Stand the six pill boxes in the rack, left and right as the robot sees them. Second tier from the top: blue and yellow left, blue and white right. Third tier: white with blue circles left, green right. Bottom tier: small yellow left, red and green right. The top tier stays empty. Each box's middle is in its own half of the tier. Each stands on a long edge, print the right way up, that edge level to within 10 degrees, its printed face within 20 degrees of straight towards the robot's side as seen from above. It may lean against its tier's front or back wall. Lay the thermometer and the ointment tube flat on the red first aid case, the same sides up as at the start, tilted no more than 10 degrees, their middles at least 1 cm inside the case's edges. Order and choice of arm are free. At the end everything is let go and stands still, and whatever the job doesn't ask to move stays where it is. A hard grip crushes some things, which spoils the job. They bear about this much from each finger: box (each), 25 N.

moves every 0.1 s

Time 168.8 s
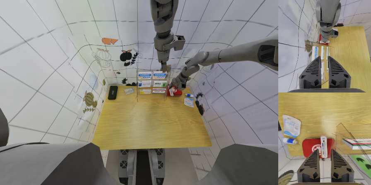C553 R586659387500597525400498507053e612530302 L543585371527594522504522403031e460472307 E500553

R498500514503512504500e499502500
R501501516504516505500e499503500
R507501520504520505500e498503501
R512501522504523506500e497504502
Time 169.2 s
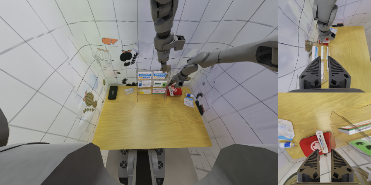C553 R587658395499595530406489532053e612531303 L543585371527594522504522403031e460472307 E500553

R519501522504526505500e497504502
R527502520504529504500e498504501
R533503516503530504500e497505501
R539504510502532503500e497505501
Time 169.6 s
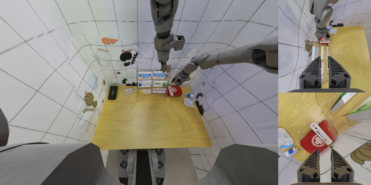C553 R599658402506594534429480567053e611532303 L543585371527594522504522403031e460472307 E500553

R544505504501533502500e497504502
R546507496500533502500e497504501
R545508489499532501500e498504501
R543508481498531501500e498504501
